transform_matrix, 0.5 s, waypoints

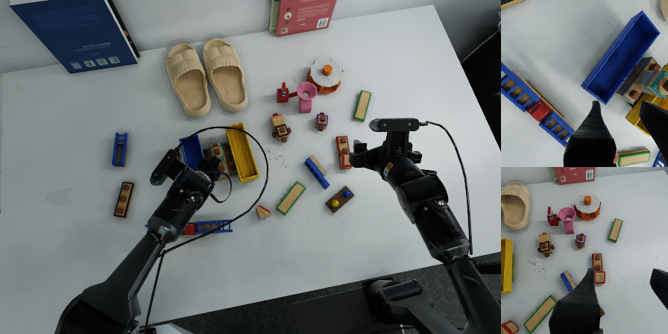R 330 -309 216, 67 -12 -74, -17 -99 1, 67. L 346 86 121, 30 0 -95, 65 -73 21, 51. Camera 118 13 930, 29 -6 -96, -19 -98 0
right matrix: 0.727 -0.172 0.665 0.330 -0.122 -0.985 -0.121 -0.309 0.676 0.006 -0.737 0.216; gripper: 0.067
left matrix: 0.694 0.653 0.304 0.346 0.685 -0.729 0.000 0.086 0.221 0.208 -0.953 0.121; gripper: 0.051

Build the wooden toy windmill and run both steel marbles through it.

right matrix: 0.727 -0.171 0.665 0.330 -0.121 -0.985 -0.121 -0.309 0.676 0.008 -0.737 0.216; gripper: 0.068
left matrix: 0.198 0.980 0.025 0.265 0.980 -0.198 -0.004 0.139 0.001 0.026 -1.000 0.077; gripper: 0.052
